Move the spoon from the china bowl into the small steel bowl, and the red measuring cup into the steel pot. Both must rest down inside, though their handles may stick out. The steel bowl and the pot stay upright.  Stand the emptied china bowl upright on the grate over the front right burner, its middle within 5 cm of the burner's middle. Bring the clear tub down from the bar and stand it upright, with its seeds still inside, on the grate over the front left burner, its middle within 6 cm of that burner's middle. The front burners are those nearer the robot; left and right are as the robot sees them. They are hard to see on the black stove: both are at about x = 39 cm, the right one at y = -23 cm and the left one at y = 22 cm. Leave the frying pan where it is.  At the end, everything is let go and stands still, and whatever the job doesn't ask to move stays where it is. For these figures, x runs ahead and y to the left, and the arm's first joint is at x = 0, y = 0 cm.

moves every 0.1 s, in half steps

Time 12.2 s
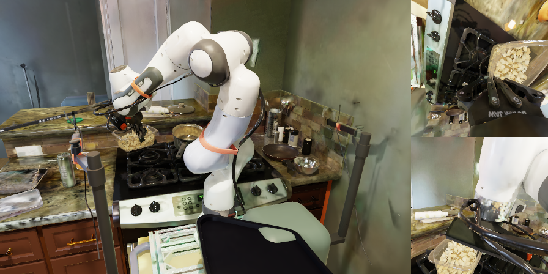C521 R430615526512594532437482575003e511513436

R559566434501526497498
R551576447502518499498
R539580466504512500498
R528576479504510500498
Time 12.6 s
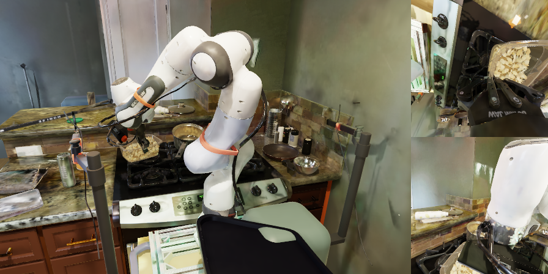C521 R434625518514594531441483579003e512514433

R523568487504508500498
R520548497504508499498
R518540504504506499498
R517536506504506499498
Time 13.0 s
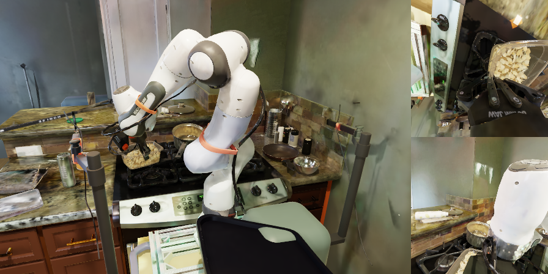C521 R435632517514594530442483580003e510514435

R515534505504506499498
R517534505504506499498
R516530503506506498498
R516530503506506498498
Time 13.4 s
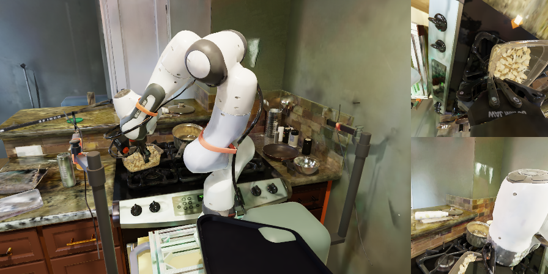C521 R435636517514594530442483580003e508513437

R516528503506506498498
R518526502504506499498
R518520504504506499498
R518516504504506499498
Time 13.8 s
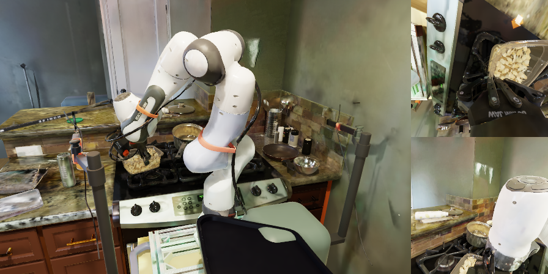C521 R435638517514594530442483580003e507513438

R518510504506506498498
R516508503506506498498
R516508503506506498498
R518508502504506499498
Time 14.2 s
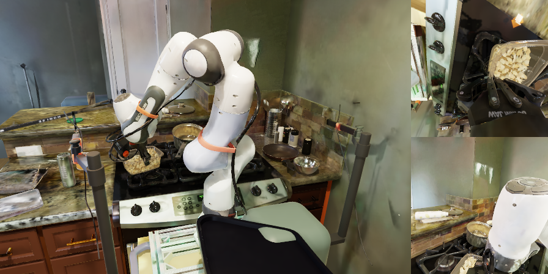C521 R435639517514594531443482580003e506513439

R516506503
R513504501
R513502500
R510502498
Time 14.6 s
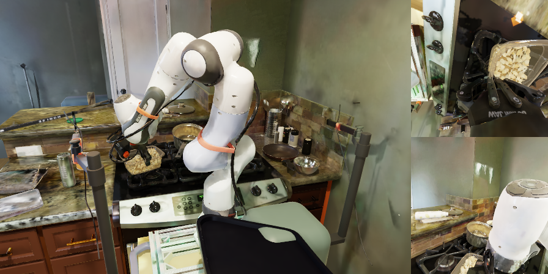C521 R436639518515594531444482581003e506513438

R509502497
R508502497
R506502498
hold
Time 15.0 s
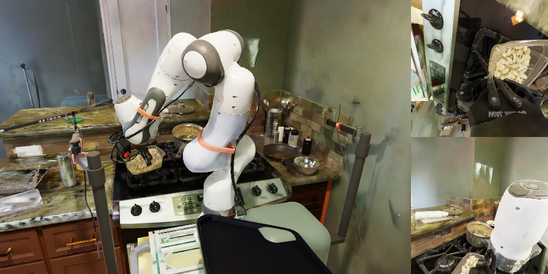C521 R437639518515594532444481581003e506513437

hold
hold
hold
R499502498499498498540
R499500498499498498540
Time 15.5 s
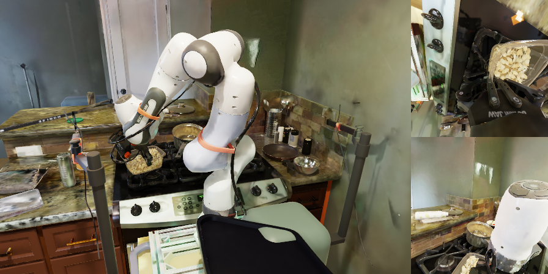C521 R437640518515593532444481581010e506513437

R499500498499498498540
R496498500500498500536
R487454488498500501528
R480414473495502504519
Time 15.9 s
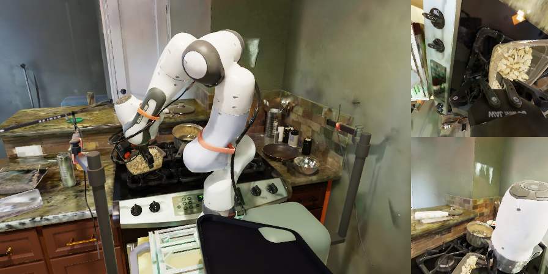C521 R438639517516594531445482581044e507514436

R478374463493502505510
R481348460494502507500
R511374490494500507500
R539410518491500505500
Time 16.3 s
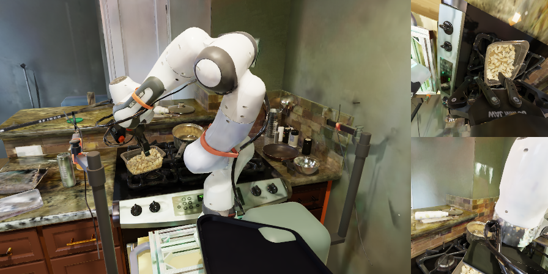C521 R436621514515594530446482582050e515516427

R557446539489500506500
R563474549489500504500
R567488554489500504500
R570496557489500504500
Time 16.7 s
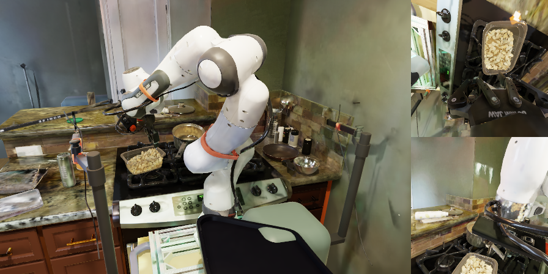C521 R445616522514595527448484584050e518516425

R570496562491500505500
R568494564491500505500
R567494565494500507500
R568494569494500507500
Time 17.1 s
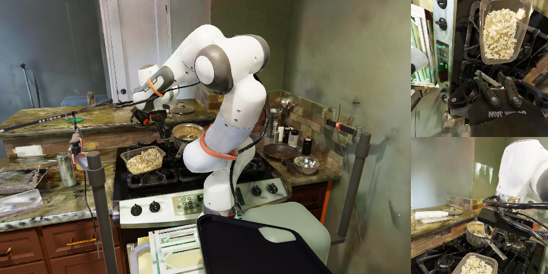C521 R456615531513597522450487585050e518516426

R567496571496500506500
R567498571495498504500
R566500574495498504500
R563500577493498505500
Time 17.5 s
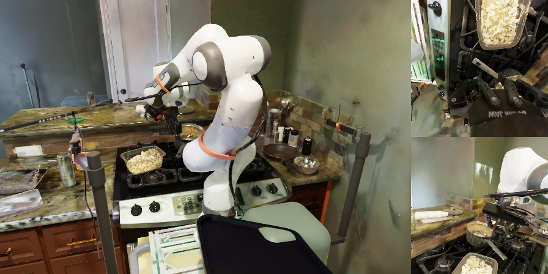C521 R467614540511597521451487586050e517515428

R561498580493500505500
R560498582493500505500
R561498584492500503500
R561500584492498503500
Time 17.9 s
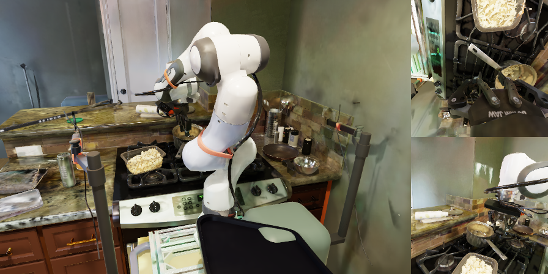C521 R477614550509598518452488587050e516514433

R563500585492498503485
R564500587492500503485
R566500586492500503488
R567500588492500503500
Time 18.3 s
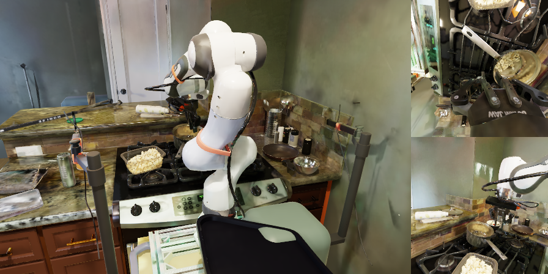C521 R487613560508598516453490588035e515513441

R569502588492500503500
R568502586492500503500
R568502586491500503500
R567502584491500503500
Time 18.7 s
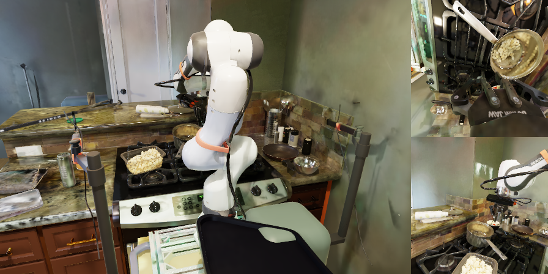C521 R498612571507599514454491588035e514512450

R567502582489500504500
R566504580489500504500
R566504580489500504500
R564504581489502506500
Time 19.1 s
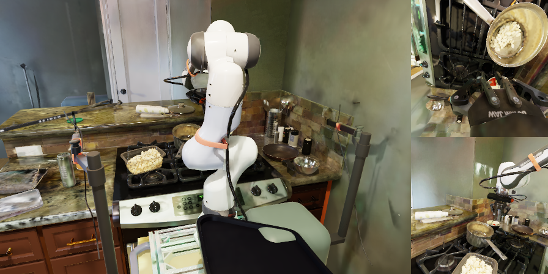C521 R509612582506599512455492589035e514512460

R564504581489502506500
R567502582488502507500
R567502582487500505500
R567504584489500504500
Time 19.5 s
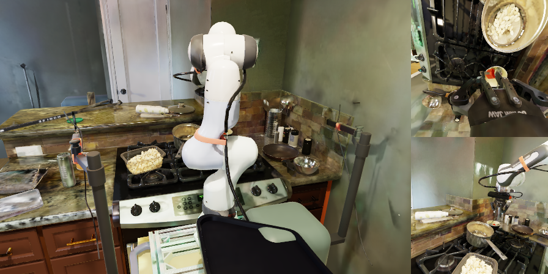C521 R519611592504600509456494590035e514514470

R567504584489500504500
R567506584489500506500
R567504584489502506500
R568504586489502506500
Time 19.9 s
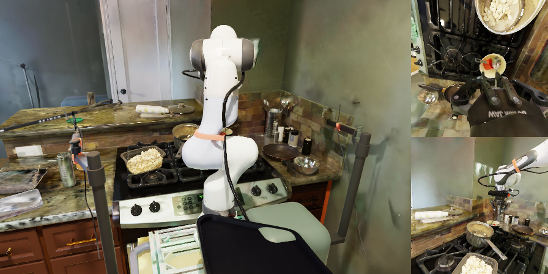C521 R529611602503600506458496590035e515518481

R564504581491500505500
R548506566492500503500
R540508558492498503500
R531506550492498503500
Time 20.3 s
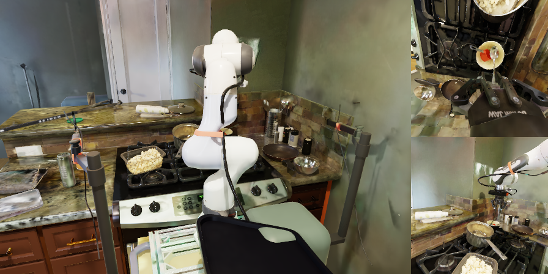C521 R537611610502600504458498591035e516522491

R529504545493498505500
R528504541493500505500
R524504536495500504500
R520506531
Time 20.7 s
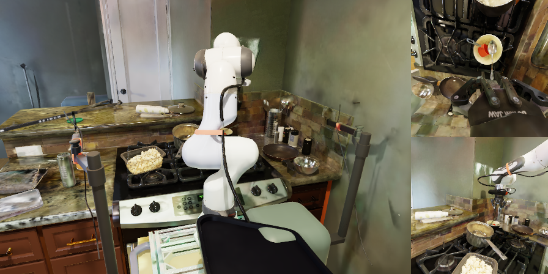C521 R541610614501600502459498591035e517525496

R517506528
R515506524494498502500
R515504522494498502500
R515504522494498502500
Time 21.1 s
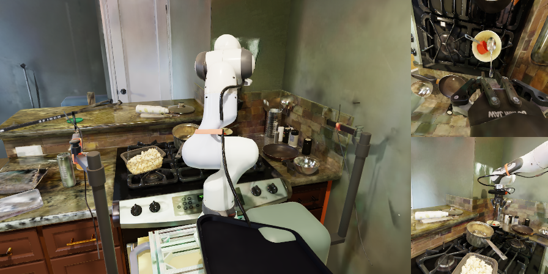C521 R543610617501600502459499591035e518527499

R511506519
R506506515
R502508512
R501506508
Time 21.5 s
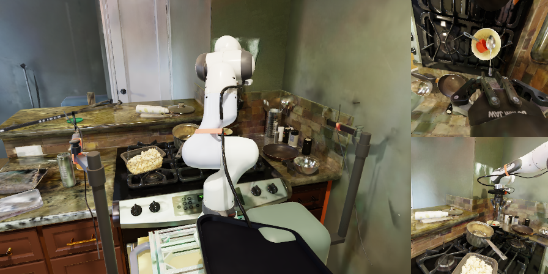C521 R544610618501600501459499591035e518529501

R500506506
R500506506
R502506506
R500504504
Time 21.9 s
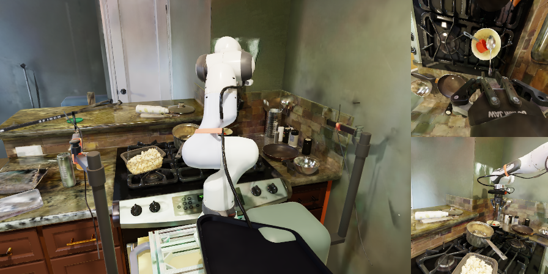C521 R545611619500600500459500591035e518530502

R499502503
hold
hold
hold
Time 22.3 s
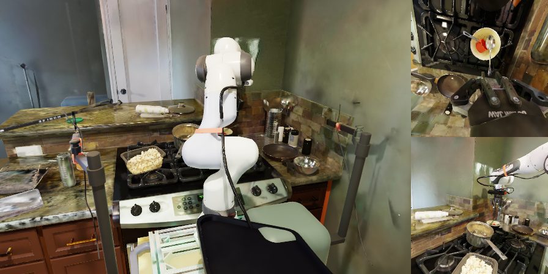C521 R544611619500600500458500591035e518530503

hold
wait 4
R491526505500494500500
R481554513500486500500
R480574514500484500500
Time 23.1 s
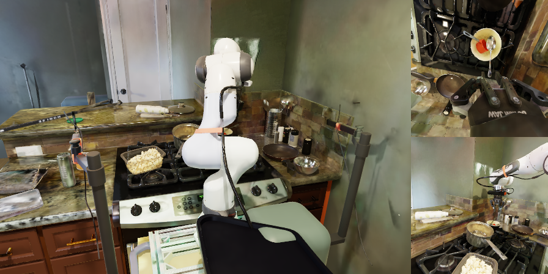C521 R543614619500600499455501589035e518531504

R481582518503488501500
R487576516503490501500
R492550512504494500500
R495538510504496500500
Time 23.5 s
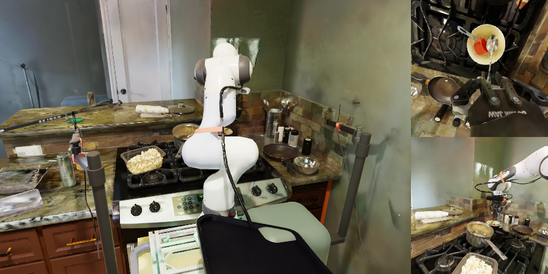C521 R542624621500600498451502587035e517534507

R495530508
R494530507
R494530507
R496530506
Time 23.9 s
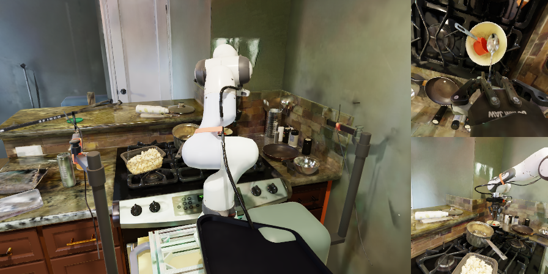C521 R542627621500600498451502587035e517534508

R496528506
R496528506
R494526507
R494520507
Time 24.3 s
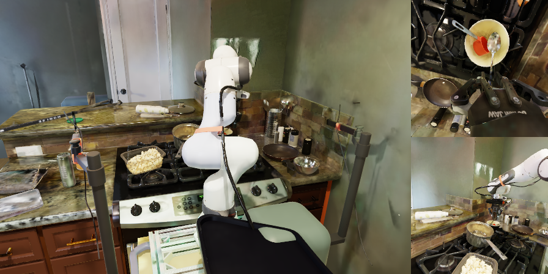C521 R542630621500600498451502587035e517535508

R494514507
R494510507
R494508507
R495506504
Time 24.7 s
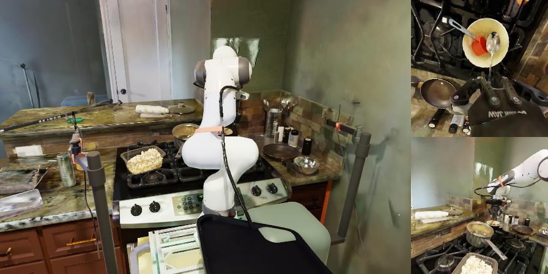C521 R541632622500600499451501587035e517535508

R498504501
hold
R503498497
R503496497500500500465
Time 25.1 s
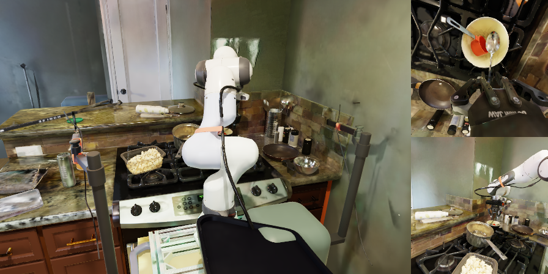C521 R541632622500600500451500587034e518535508

R501496497500500500465
R499496498500500500468
R499494498500500500477
R499496498500500500486
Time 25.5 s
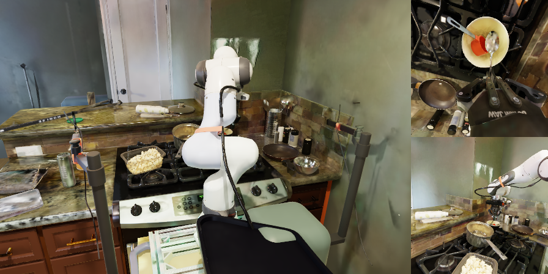C521 R541632622500600500451500587007e518535508

R499496498500500500493
R499498496500500500493
R499498496500500500493
hold
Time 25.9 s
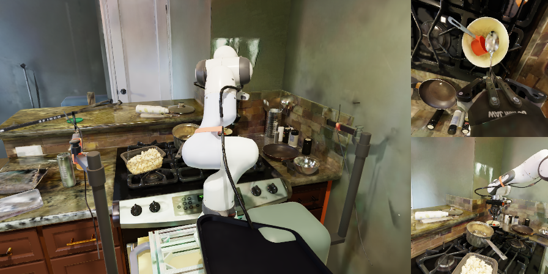C521 R541632622500600500451500587007e518535508

hold
hold
R502456499499500496493
R502412499497498492493
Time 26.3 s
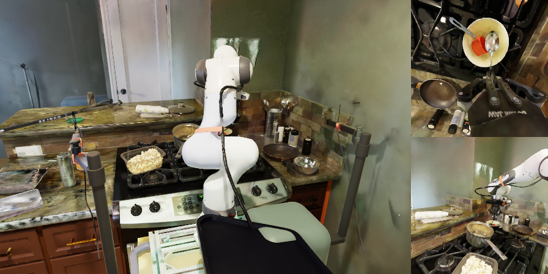C521 R541630621500600500451500587007e518534507

R520384486496498489493
R539372473493498486493
R559414459493500486493
R577460448493502486493
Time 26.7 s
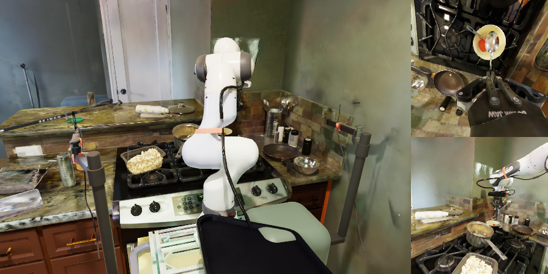C521 R546613618504600500449502586007e518530502

R588498444493502488493
R590518437491500488493
R590522437493500488493
R587518440496498489493
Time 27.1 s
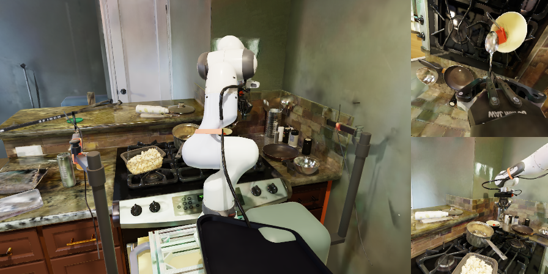C521 R558615610509600496450508586007e520527498

R585514441498498488493
R585510441498498488493
R584508439498498488493
R582508440498498488493
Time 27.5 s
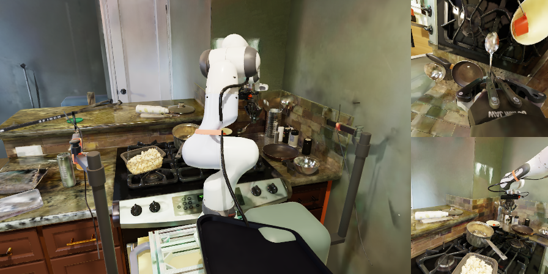C521 R571617601513599495450511586007e522525495

R585510441498498488493
R585510441498498488493
R586510443496498489493
R586510443496498489493
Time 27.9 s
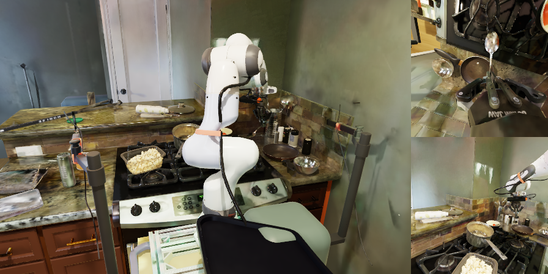C521 R583620592517598493450515586007e524523491

R586508445498498488493
R586508445498498488493
R586508443498498488493
R586506443498496488493
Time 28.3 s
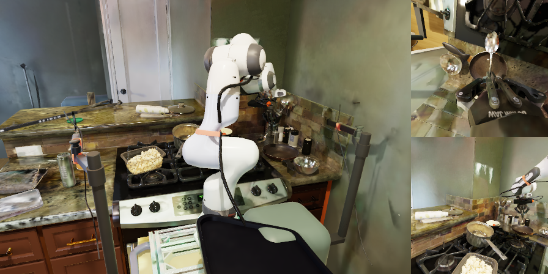C521 R595622584521597492451518585007e525522489

R586506445498496488493
R588506444498498488493
R588506444496498489493
R589506446496498489493
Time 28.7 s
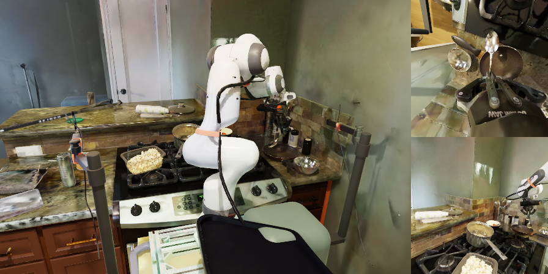C521 R607624575525596491451521585007e528521487

R589506446498498488493
R589506448498496488493
R589506446498496488493
R589506446496498489493
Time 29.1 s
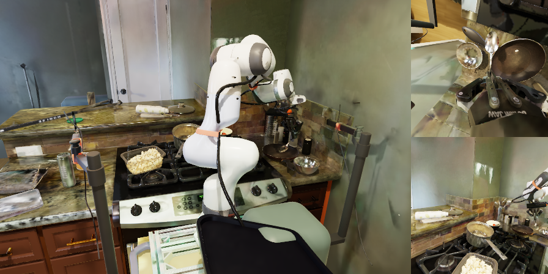C521 R618626566529595490451524584007e530521485

R586504451496498489493
R569502466497498491493
R561502473497498491493
R556502479497498491493
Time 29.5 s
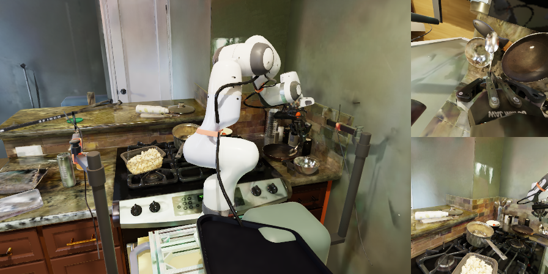C521 R627627560531594490452525584007e532521484

R555504482497498491493
R553504482497498491493
R550504486495498491493
R545504490495498491493
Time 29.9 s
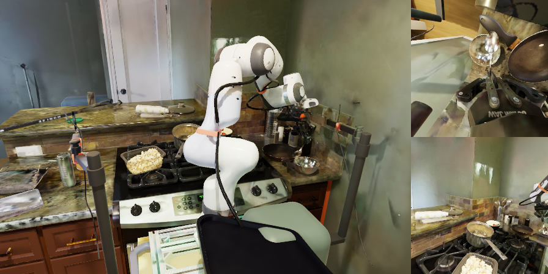C521 R631628556533594489452526584007e532521484

R542502493495498493493
R542502493497498492493
R542500493497498492493
R542500493497498492493
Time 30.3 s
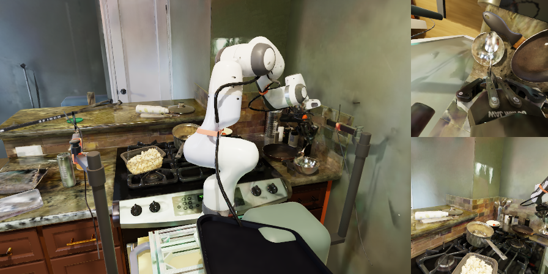C521 R633628555534594489452527583007e533522484

R537500495495498493493
R532500499495498493493
R527500503495498493493
R527498505495498493493
R525498506497498492493
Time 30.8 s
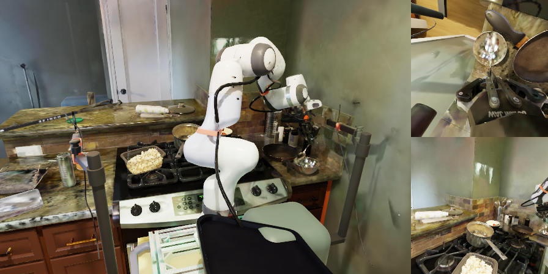C521 R634629554534593489452528583007e534522485

R525498506497500492493
R523498504
R517498505
R511496507
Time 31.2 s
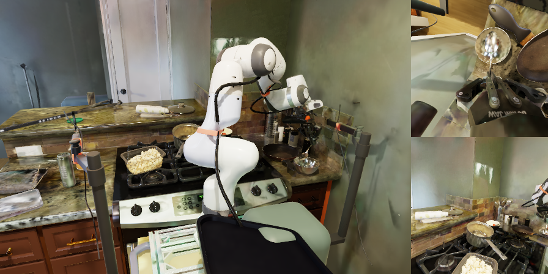C521 R637629554537592488452530582007e534522486

R505496507
R501498504
hold
R497500497
